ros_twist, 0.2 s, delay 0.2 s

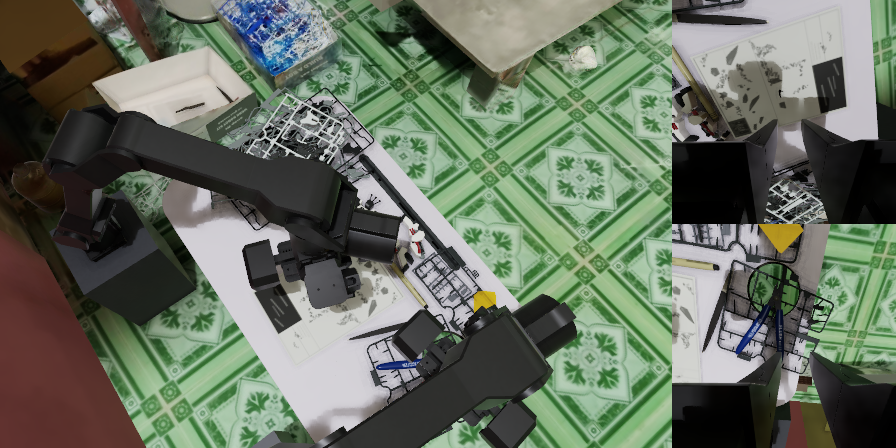R 302 -282 109, -1 -3 -100, 12 -99 2, 25. L 254 -35 103, 0 1 -100, -94 34 1, 22. Camera 141 -242 832, 22 31 -92, 81 -59 0

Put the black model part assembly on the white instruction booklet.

finished: true
